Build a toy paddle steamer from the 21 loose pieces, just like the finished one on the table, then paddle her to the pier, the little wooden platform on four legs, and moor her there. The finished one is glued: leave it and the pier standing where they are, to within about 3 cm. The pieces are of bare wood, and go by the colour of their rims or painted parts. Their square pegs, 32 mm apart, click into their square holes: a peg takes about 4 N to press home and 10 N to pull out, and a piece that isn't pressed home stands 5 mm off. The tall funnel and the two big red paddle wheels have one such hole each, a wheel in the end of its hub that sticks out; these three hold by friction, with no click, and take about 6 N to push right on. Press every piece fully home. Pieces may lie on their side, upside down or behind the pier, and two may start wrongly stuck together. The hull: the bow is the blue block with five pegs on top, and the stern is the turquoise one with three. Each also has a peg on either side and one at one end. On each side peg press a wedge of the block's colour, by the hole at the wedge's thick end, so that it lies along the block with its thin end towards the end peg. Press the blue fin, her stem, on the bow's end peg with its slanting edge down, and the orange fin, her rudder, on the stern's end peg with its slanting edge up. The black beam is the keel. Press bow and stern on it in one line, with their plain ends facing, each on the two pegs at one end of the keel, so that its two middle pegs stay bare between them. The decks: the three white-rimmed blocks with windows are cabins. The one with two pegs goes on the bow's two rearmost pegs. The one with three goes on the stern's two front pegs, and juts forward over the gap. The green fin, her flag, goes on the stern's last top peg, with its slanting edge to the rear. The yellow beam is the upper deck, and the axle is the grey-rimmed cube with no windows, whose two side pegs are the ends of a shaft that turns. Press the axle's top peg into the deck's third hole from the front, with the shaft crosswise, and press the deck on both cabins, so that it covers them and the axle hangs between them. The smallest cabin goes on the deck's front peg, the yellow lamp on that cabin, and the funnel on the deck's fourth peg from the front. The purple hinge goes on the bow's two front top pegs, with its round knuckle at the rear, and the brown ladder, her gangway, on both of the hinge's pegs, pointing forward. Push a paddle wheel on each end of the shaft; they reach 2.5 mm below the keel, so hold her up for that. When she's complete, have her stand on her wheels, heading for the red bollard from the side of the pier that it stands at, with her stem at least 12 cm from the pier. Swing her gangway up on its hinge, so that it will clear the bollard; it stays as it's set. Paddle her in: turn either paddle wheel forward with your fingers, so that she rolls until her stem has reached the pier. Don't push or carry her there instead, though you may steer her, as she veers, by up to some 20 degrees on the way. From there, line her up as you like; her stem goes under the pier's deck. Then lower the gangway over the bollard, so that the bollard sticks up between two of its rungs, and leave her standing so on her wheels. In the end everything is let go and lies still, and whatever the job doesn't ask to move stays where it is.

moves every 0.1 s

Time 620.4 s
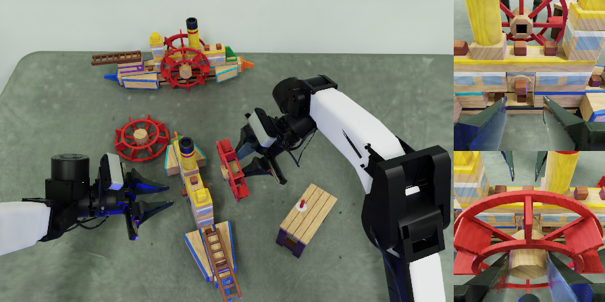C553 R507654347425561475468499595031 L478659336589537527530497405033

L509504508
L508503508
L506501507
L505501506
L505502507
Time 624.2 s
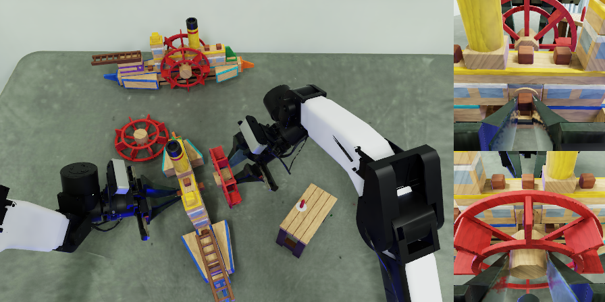C553 R503659345425561474468501595031 L482662338592525530532497405013

R495507499 L501497499
R498506500 L501497499
R498504500 L501497499
R497503499 L501497499
R495503498 L501497499
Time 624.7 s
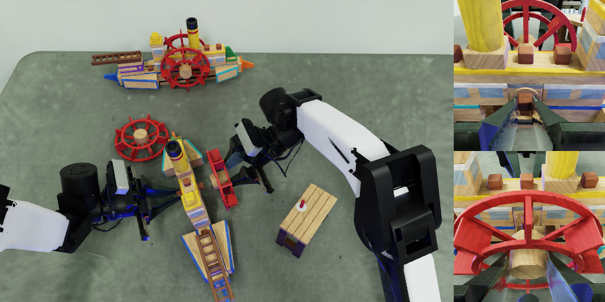C553 R501660345425561474469502595031 L482662338592524530532497405013

R495502498 L501498499
R496501499 L501498499
R496501499 L501498499
R498500500 L501498499
L501498499
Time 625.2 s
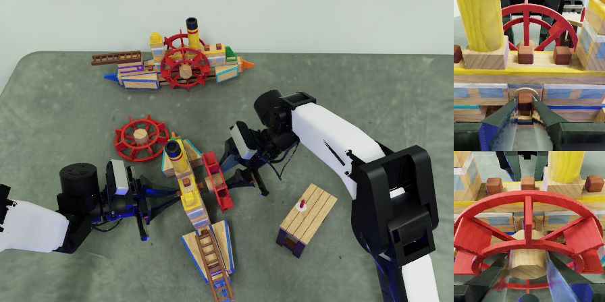C553 R499661344425560473468503595031 L481662338592524530532497405013

L500498500
L500498500
hold
hold
hold
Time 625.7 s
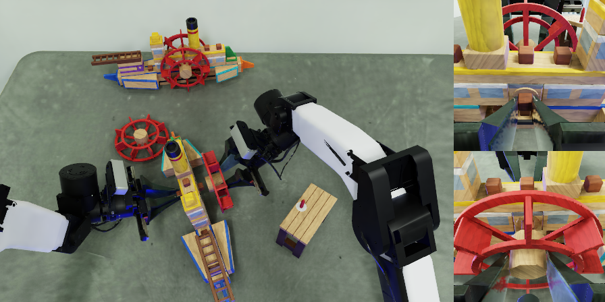C553 R499661344425561474468502595031 L481662338592524530531497405013

hold
hold
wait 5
R497500499
R494499498
R494499498499499500490
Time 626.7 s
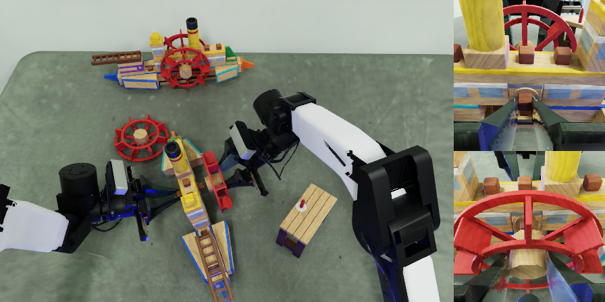C553 R499661344425561474469502595031 L481662338593523529531497405013

R494499497
R494501497
R493503497
R493503497
R495503498
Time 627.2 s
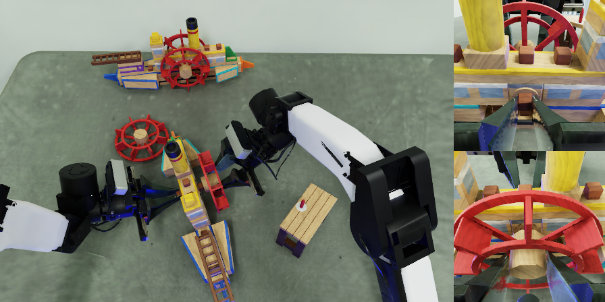C553 R497660343425561474469502595031 L481662338593524529531497405013

R495503498
R496502498
R496502498
R496502498
R496502498
R497501498
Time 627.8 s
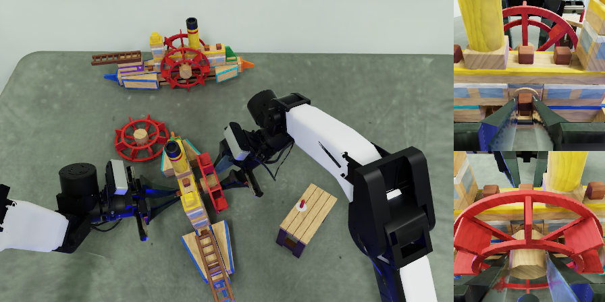C553 R496661343426561473468503595031 L481662338593524530531497405013

R498499499
hold
hold
R493499496500499501490 L503496500501501500490
R489499493501498501490 L504494500502502499490
R487499492501497501490 L505493500503502499490
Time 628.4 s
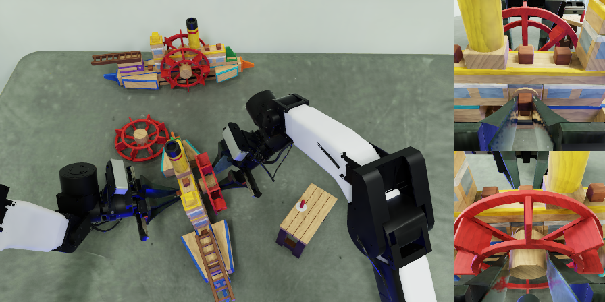C553 R495661343426561473468502595031 L481662338592524530531497405013

R488499492500498501490 L505493499503502499490
R492499494498500502490 L504494500503502499490
R492499493497500503490 L504494499503502499490
R493498493496500503490 L504493499503502499490
R493498493498498504490 L505493499503502499490
